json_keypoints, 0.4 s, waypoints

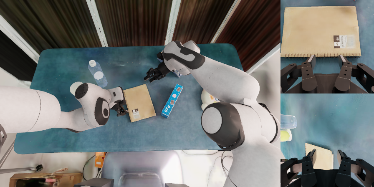R 666 -31 50, -23 68 -70, 22 -66 -72, 45. L 477 102 49, 14 -40 -91, -94 -33 0, 50. Camera 199 -22 869, 41 4 -91, 7 -100 -2
{"right": {"points": [692.9, -112.2, 133.8, 658.2, -9.3, 73.3, 672.8, -52.3, 26.8]}, "left": {"points": [460.4, 149.5, 158.2, 444.2, 90.3, 49.4, 509.9, 113.1, 49.4]}}

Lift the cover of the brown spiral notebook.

{"right": {"points": [692.3, -110.0, 134.9, 656.9, -7.7, 73.8, 671.8, -50.9, 27.5]}, "left": {"points": [460.6, 149.6, 158.3, 443.9, 90.3, 49.5, 510.2, 113.2, 49.4]}}
